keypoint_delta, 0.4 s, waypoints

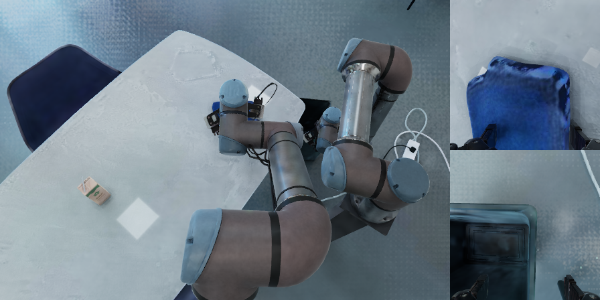R 464 1476 708, 1 100 8, -9 8 -99, 87. L 36 985 550, 4 96 26, -14 27 -95, 88. Camera 1740, 0 91 41, 100 0 0

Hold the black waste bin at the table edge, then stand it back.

R500504498499500500499499500 L500500500500501500500501500
